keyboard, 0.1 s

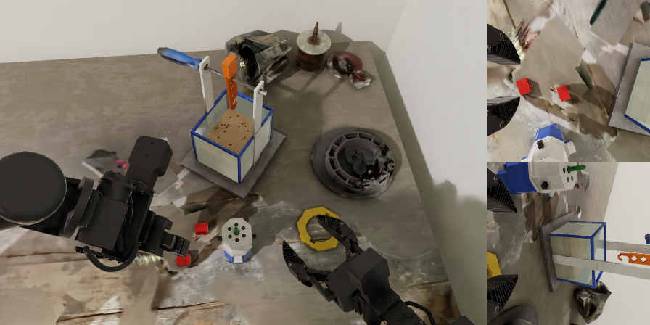R 112 703 256, -51 38 78, 81 -11 58, 75. L -136 678 225, 13 98 16, 96 -9 -27, 40. Camera 777, 0 86 50, 100 0 0

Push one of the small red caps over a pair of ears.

R> a20 f5 s11 i2 q4 j3 L> d4 f10 s1 k2 q4 j1
